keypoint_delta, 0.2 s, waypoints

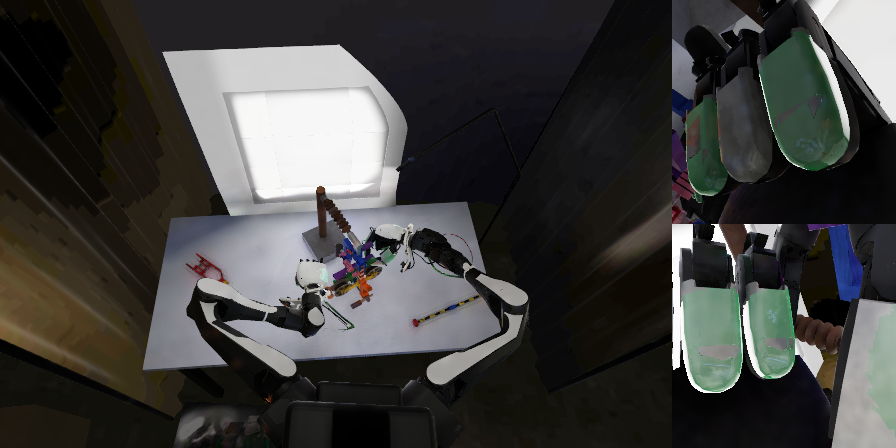R 114 1145 639, -85 22 -48, 48 -2 -87, 17, tips 45 98 72, 49 55 77, 24 79 11, 36 79 -5, 51 78 -21. L -70 1168 556, 24 92 32, -15 -30 94, 49, tips 19 -113 69, 21 -37 73, 16 -78 7, 32 -76 -5, 50 -74 -17. Camera 1306, 0 83 56, 100 0 0

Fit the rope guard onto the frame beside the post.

R499500500509500485492501516t500501500i500500500 L500500499499497508500502497t500501500i500499500
